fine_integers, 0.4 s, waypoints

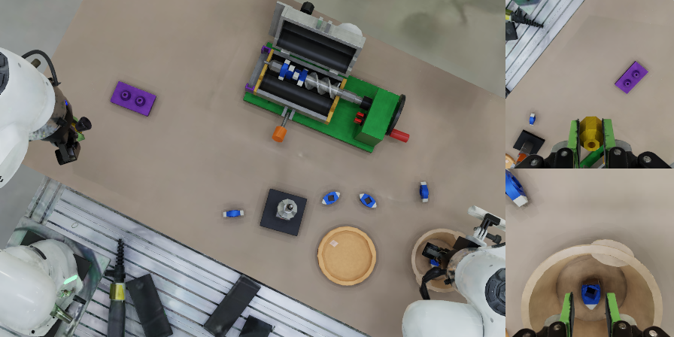R 416 -360 64, 15 1 -99, 1 -100 -1, 30. L 303 356 344, 0 0 -100, 72 70 0, 23. Camera 275 16 1325, 10 5 -99, 44 -90 0
41564,-36001,6426,-31226,-222,-2428,3025,30255,35611,34359,-12184,-28932,37,2260

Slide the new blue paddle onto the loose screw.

41857,-32266,9457,-31324,454,-3851,5797,30247,35592,34336,-12164,-28943,48,0
